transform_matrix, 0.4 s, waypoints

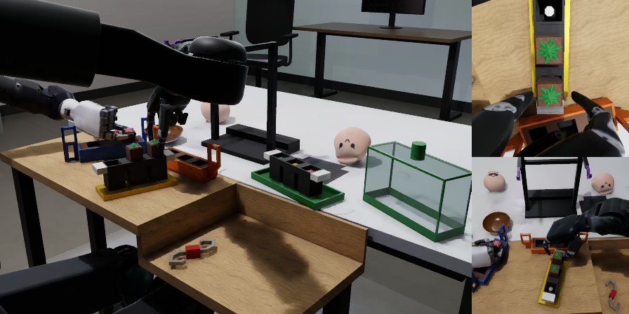R 425 1 92, -16 4 -99, 27 96 0, 41, tips -3 90 170, -5 149 186, -15 93 120, -33 96 122, -55 97 119. L 490 203 57, 89 -35 -29, -40 -91 -13, 26, tips -1 110 159, 0 160 167, 8 104 106, 27 105 107, 46 109 110. Camera -155 -801 418, 67 66 -34, 70 -72 -1
right matrix: -0.951 0.267 -0.157 0.425 0.264 0.964 0.040 0.001 0.162 -0.004 -0.987 0.092; gripper: 0.041; thumb: -0.003 0.090 0.170; index: -0.005 0.149 0.186; middle: -0.015 0.093 0.120; ring: -0.033 0.096 0.122; little: -0.055 0.097 0.119
left matrix: 0.219 -0.396 0.892 0.490 -0.226 -0.910 -0.348 0.203 0.949 -0.126 -0.289 0.057; gripper: 0.026; thumb: -0.001 0.110 0.159; index: 0.000 0.160 0.167; middle: 0.008 0.104 0.106; ring: 0.027 0.105 0.107; little: 0.046 0.109 0.110

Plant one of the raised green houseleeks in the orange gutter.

right matrix: -0.950 0.267 -0.162 0.424 0.265 0.964 0.036 0.001 0.166 -0.009 -0.986 0.089; gripper: 0.022; thumb: -0.003 0.093 0.169; index: -0.004 0.140 0.185
left matrix: 0.219 -0.396 0.892 0.491 -0.227 -0.910 -0.348 0.203 0.949 -0.126 -0.289 0.057; gripper: 0.015
